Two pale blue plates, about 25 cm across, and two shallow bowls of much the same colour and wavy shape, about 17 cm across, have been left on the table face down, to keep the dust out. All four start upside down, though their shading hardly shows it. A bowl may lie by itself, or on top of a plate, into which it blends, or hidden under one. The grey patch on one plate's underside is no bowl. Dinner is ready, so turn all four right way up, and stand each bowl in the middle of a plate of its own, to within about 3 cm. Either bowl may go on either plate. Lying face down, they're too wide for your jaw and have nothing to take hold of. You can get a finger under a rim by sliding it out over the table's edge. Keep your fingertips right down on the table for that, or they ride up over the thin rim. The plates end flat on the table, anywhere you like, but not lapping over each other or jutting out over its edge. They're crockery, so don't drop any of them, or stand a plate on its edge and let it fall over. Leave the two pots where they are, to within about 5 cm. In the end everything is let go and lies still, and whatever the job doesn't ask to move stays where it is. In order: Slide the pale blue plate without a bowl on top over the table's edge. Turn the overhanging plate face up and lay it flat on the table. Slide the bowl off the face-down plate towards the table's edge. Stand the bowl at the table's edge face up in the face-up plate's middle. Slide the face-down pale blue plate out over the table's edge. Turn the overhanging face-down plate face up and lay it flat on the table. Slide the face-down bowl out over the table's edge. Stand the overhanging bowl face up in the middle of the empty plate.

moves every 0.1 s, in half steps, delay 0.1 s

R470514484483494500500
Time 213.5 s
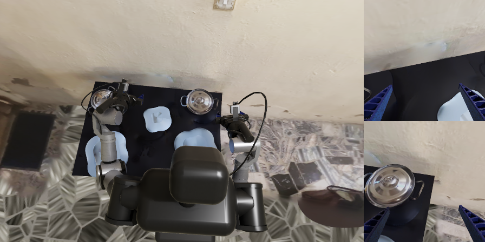C572 R563759352490557582599501512104e570755248 L432760382526558577595500469103e417743269

R437530469465486502500
R406536460458478499500e522482577
R392546452453472495500e521476581
R387552448457464488500
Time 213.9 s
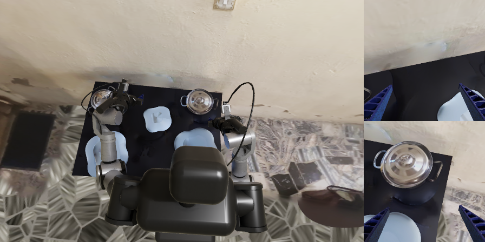C572 R543769342479580556596506527104e573751261 L432760382526558577595500469103e417743269

R385554447465462486500
R395562445474456484500
R394562447482450487500
R388564444490444492500e495488524
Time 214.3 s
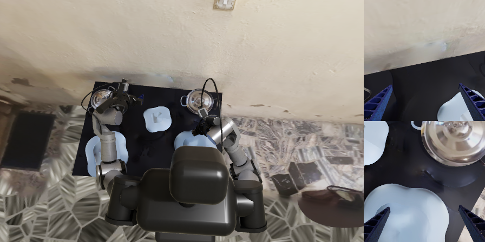C572 R520781331472590533583505556104e576746271 L432760382526558577595500469103e417743269

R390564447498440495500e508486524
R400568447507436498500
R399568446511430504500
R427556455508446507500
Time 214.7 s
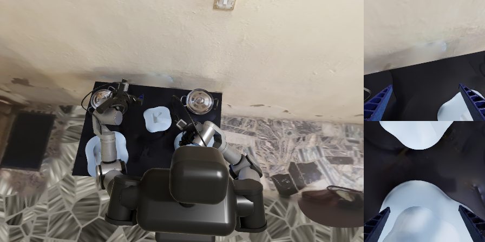C572 R500792322460588524552501585104e576745272 L432760382526558577595500469103e417743269

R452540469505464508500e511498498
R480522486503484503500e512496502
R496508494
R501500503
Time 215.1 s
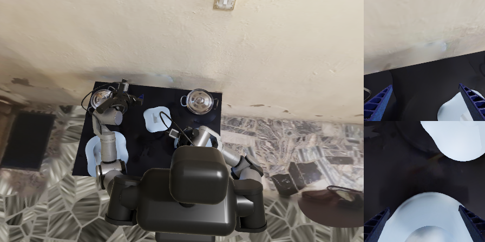C572 R494797318453586519538500592104e577746272 L432760382526558577595500469103e417743269

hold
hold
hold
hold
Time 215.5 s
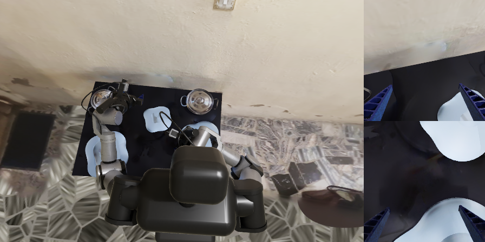C572 R494797318454587519538500592104e577746272 L432760382526558577595500469103e417743269

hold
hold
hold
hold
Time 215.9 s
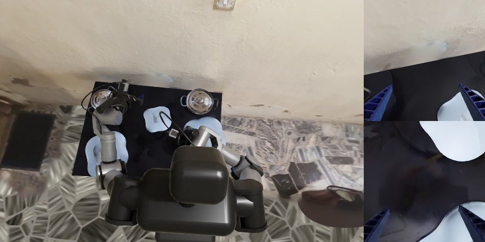C572 R494797318454587519538500592104e577745272 L432760382526558577595500469103e417743269

R512490520500496500500
R523482541500492500500
R530486556502494501500
R527496547
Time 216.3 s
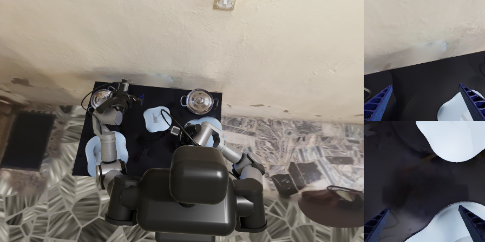C572 R497795324453586517533500594104e579743275 L432760382526558577595500469103e417743269

R522502536500498500500
R516500530500496500500
R514500525
R509500516
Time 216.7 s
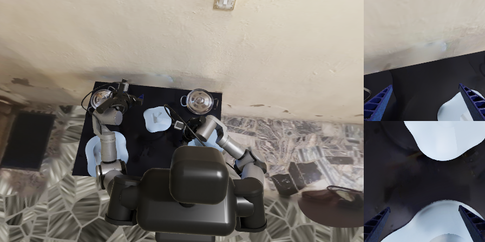C572 R501795330452587516531500595104e580741278 L432760382526558577595500469103e417743269

R506502513500498500500
R506502513
R508504514
R506504511
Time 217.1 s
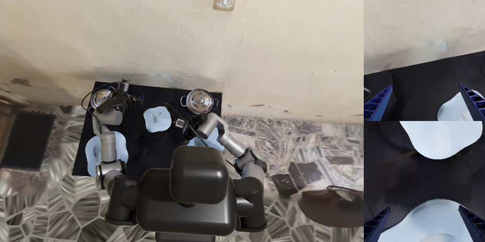C572 R503796333452587515530500595104e580740279 L432760382526558577595500469103e417743269

R505504510499498502500
R505502510
R505502508
R500500504
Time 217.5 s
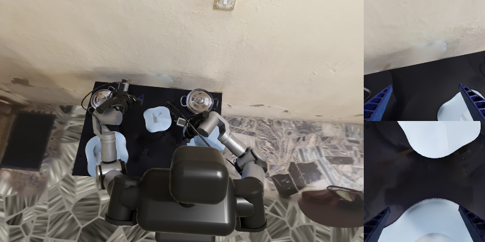C572 R504797334452586514529500596104e581739280 L432760382526558577595500469103e417743269

hold
hold
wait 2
R497504501
R495508502
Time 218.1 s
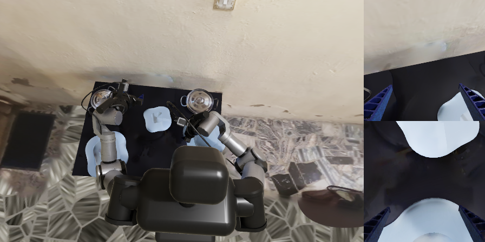C572 R503797335452586515529500596104e580739280 L432760382526558577595500469103e417743269

R495510502
R496512500
R495512502
R496512500
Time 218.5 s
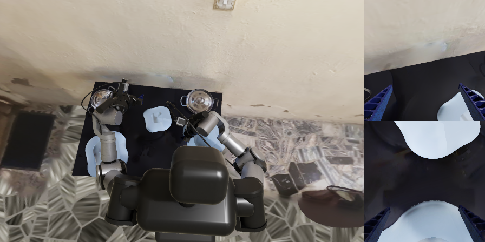C572 R502799335451586515530501596104e579740280 L432760382526558577595500469103e417743269

R496512500
R495514502
R496514500501502498500
R497512501
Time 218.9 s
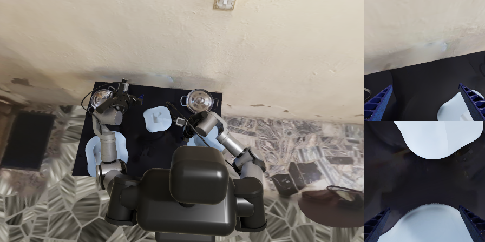C572 R501801336452586515530500595104e578740280 L432760382526558577595500469103e417743269

R496512499
R498516499
R499516497
R501516498
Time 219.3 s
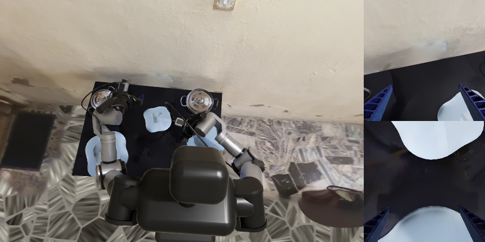C572 R501804337452586516530500595104e577741279 L432760382526558577595500469103e417743269

R501516498
R500516496
R500516496
R501516496
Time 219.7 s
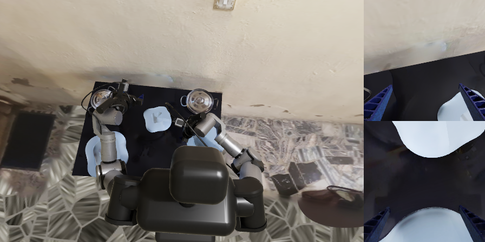C572 R501806337452586516530500595104e577741279 L432760382526558577595500469103e417743269

R501514496
R501514496
R499512497
R501514496
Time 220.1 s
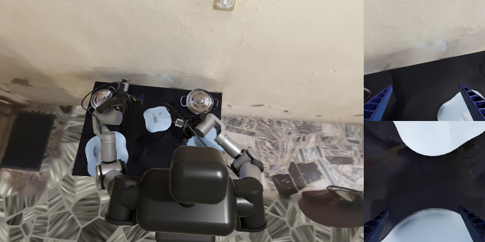C572 R501808337452586516531500595104e576741279 L432760382526558577595500469103e417743269

R501512496
R501514496
R500500500
R500500500500500500500
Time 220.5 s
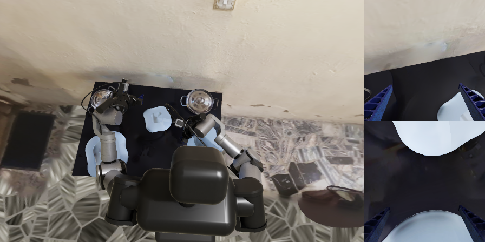C572 R500809337452586516530500595104e576742279 L432760382526558577595500469103e417743269

hold
hold
hold
hold
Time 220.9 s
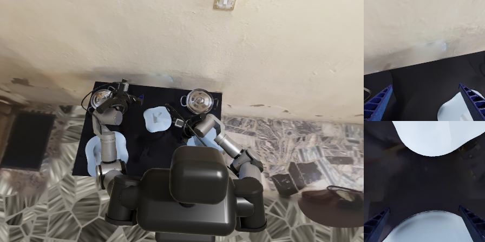C572 R500809337452586516530500595104e577742278 L432760382526558577595500469103e417743269

R508502495
R515502493498500499500
R530502488
R541500483
R548500480
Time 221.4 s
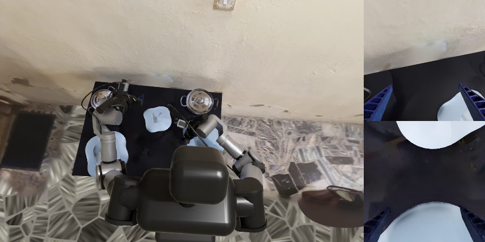C572 R507808335452586516530500595104e581742276 L432760382526558577595500469103e417743269

R550502481
R537502486
R530502490
R528502489
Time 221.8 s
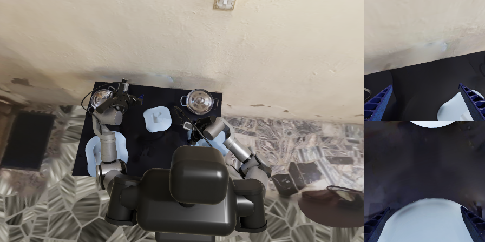C572 R513808332452586515530500595104e587741272 L432760382526558577595500469103e417743269

R528502489
R521502491
R518502492
R513502494
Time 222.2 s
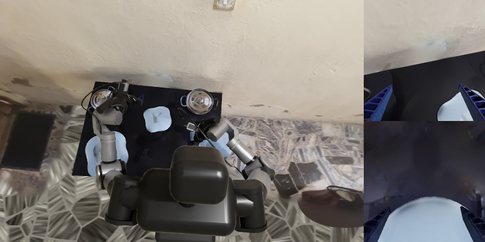C572 R518809331452586515530500595104e590741270 L432760382526558577595500469103e417743269

R513502494
R513502494
R515502495
R515502495
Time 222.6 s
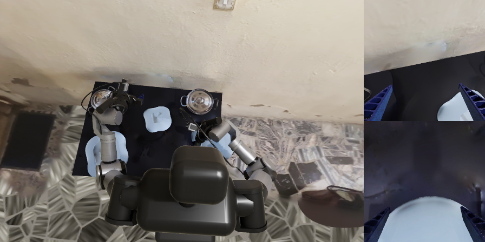C572 R519808330452586515530500595104e591741269 L432760382526558577595500469103e417743269

R510502495
R506502496
R503502497
R503502497
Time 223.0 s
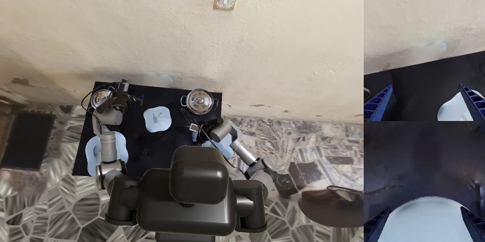C572 R521808330452586515530500595104e593741267 L432760382526558577595500469103e417743269

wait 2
R496478500505504515460
R488454504510510530460
R505432498507524543466
R520422486500534551485
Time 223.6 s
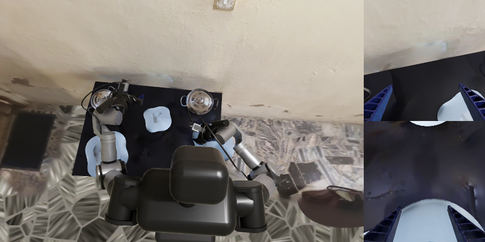C572 R520798329435572525541505591059e599740257 L432760382526558577595500469103e417743269

R563438470482546542495
R587450456465550536500
R604466452456550530500
R610480452452552531500
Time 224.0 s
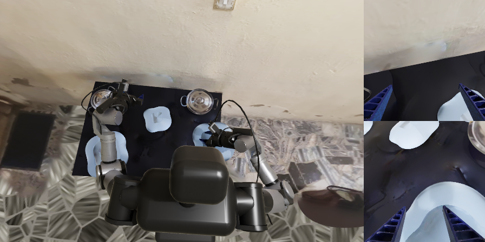C572 R538789320428561533564541565056e608736238 L432760382526558577595500469103e417743269

R613496451451552533500e516476414
R617508451452552535500e503482420
R617516451452552537500
R619522453451552539500
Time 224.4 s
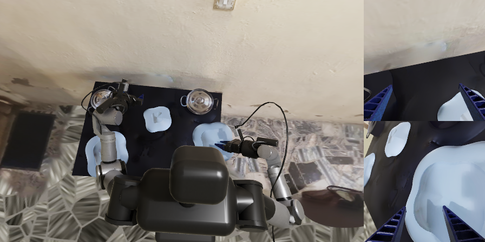C572 R558789311425554538565571527056e610732226 L432760382526558577595500469103e417743269

R616528454452548542500
R613532456453546544500
R588528467466536534500
R561520481476524523500
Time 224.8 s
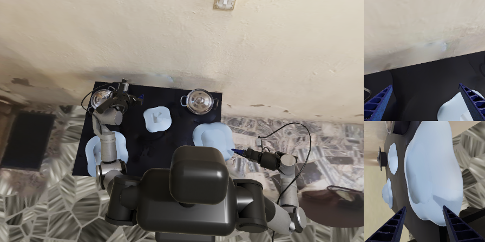C572 R579795301423546545543589483056e610731222 L432760382526558577595500469103e417743269

R527506496489512511500
R509502504
R500498506e495508502
Re494508504
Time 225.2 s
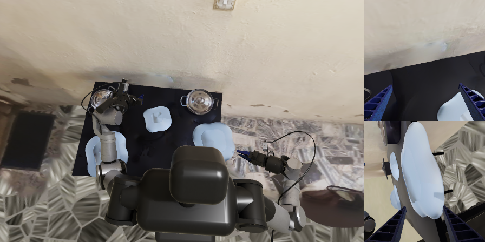C572 R583796300424545547538589477056e610731223 L432760382526558577595500469103e417743269

R499498504
hold
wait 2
R497516497504500506500
R493532491506500513500
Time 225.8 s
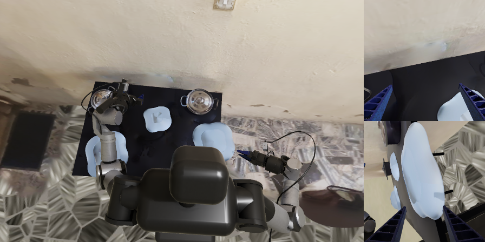C572 R582797300423543547537590479056e609733225 L432760382526558577595500469103e417743269

R485546490506500517500
R479550494509500516500
R469536508504502512500
R463520518502502507500
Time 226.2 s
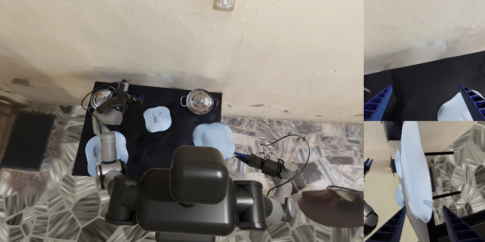C572 R577806300419531550527595484056e604739232 L432760382526558577595500469103e417743269

R460506521
R463504518
R475502510
R480504507
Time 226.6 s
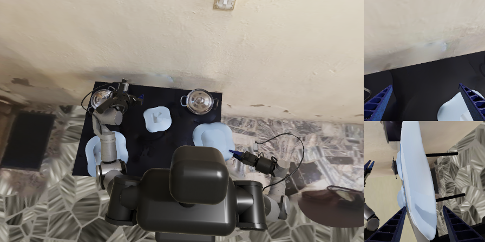C572 R571806304419530550526595485056e602742233 L432760382526558577595500469103e417743269

R480504507
R480502507
R485502505
R489502502
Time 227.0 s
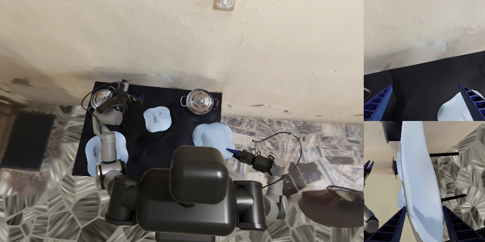C572 R568806306419530550526595485056e601742233 L432760382526558577595500469103e417743269

R491502501
R491502501
R489504500
R487502501
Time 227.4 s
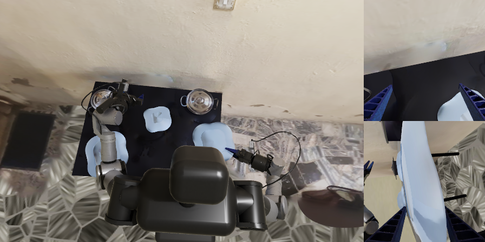C572 R566806307419530550526595485056e600743233 L432760382526558577595500469103e417743269

R491502501
R496502499
R499502497
R499502497
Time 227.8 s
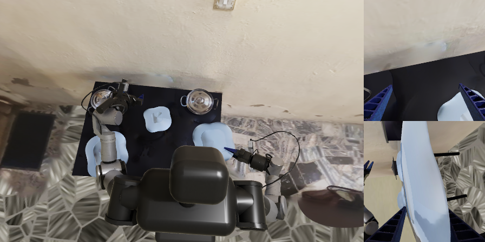C572 R565806307419530550526595485056e600743233 L432760382526558577595500469103e417743269

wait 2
R499502497498500499460
R499502497498500499460
R501500498500500500460
R501502498500500500461
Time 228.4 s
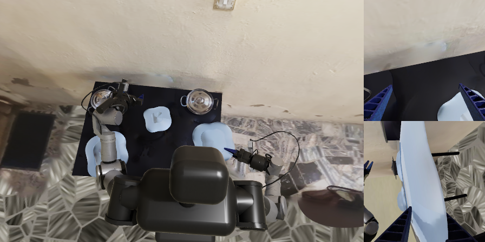C572 R565806307419531550526595484039e600743232 L432760382526558577595500469103e417743269

R500502500500500500461
R500500500500500500462
R497480503501500503490
R492458505502500505490
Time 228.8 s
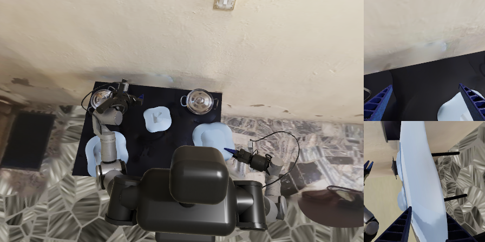C572 R565805307418530550525595484038e600743231 L432760382526558577595500469103e417743269

R488436508506500507463
R486424510507500509466
R482416513504500512471
R480412514501502513476
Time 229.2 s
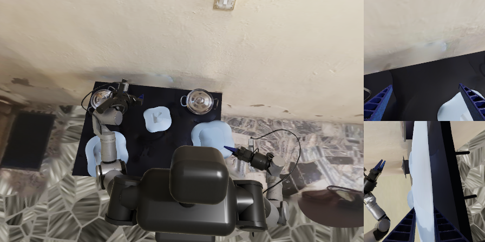C572 R561791309417523550518597486021e601741226 L432760382526558577595500469103e417743269

R475408516501504515480
R470406516497504518484
R467410513481502527489
R466408511467502537491e501498492
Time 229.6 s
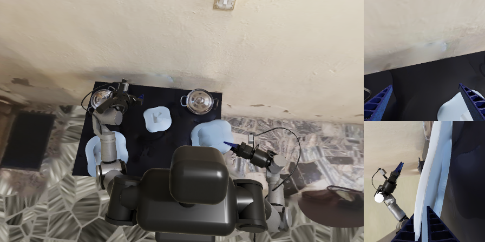C572 R555770313415513552499597475007e602739221 L432760382526558577595500469103e417743269

R471430504453500538493e503496497
R477444500448500540493
R482458497444498539493
R481464495443498538493
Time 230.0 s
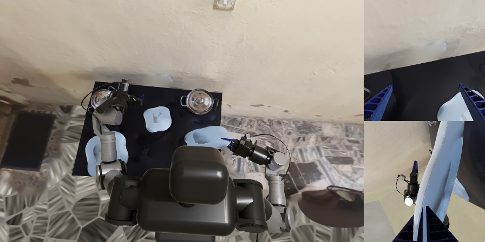C572 R550761313413509548474575439007e604737221 L432760382526558577595500469103e417743269

R484470496442498534493
R483474494442496534493
R483484494439498530493
R483492494438500528493
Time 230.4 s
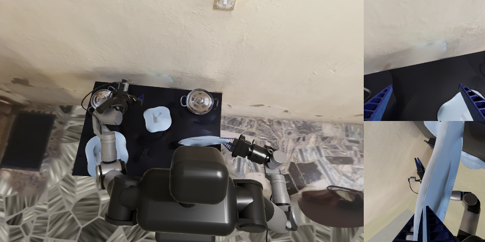C572 R548758312410509544463539416007e608734222 L432760382526558577595500469103e417743269

R484498492437500525493e514484497
R482504491433500524493e513484499
R481510493435504520493
R481516493436506516493
